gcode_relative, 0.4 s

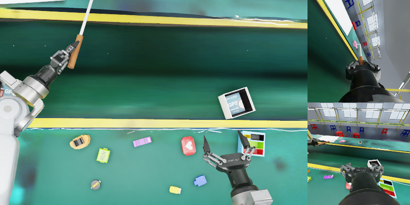R 431 -232 186, 82 9 -57, 14 -99 4, 102. L 725 228 118, 82 -50 -29, 10 -37 93, 20. Camera 430 12 868, 13 -6 -99, 0 -100 6

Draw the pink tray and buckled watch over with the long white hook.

T2 G91 G1 X-12.6 Y-3.5 Z-15.8 A-0.1 B-0.1 C0.7 S0.0
